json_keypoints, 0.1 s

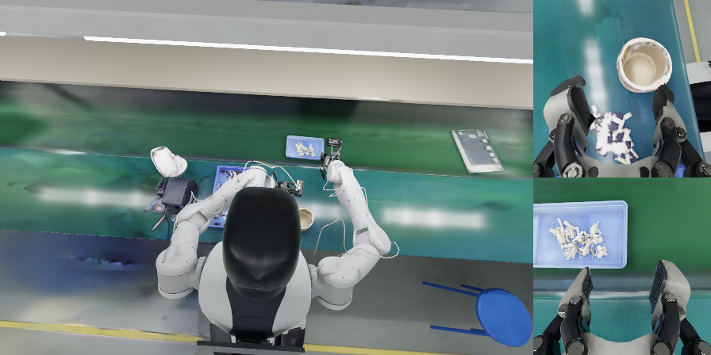R 629 -328 104, 77 3 -64, -2 -100 -6, 69. L 327 -142 190, -12 -73 -67, -99 14 2, 70. Camera 16 -23 1234, 37 2 -93, 7 -100 1
{"right": {"points": [536.6, -331.5, 181.0, 629.6, -284.0, 107.0, 628.0, -372.8, 101.5]}, "left": {"points": [341.3, -53.8, 270.5, 283.1, -135.6, 190.9, 371.8, -147.9, 189.2]}}

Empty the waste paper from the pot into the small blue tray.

{"right": {"points": [532.7, -332.6, 183.4, 625.5, -284.5, 109.1, 623.8, -374.7, 103.6]}, "left": {"points": [341.8, -50.1, 275.1, 284.7, -131.5, 194.2, 373.6, -144.0, 193.9]}}
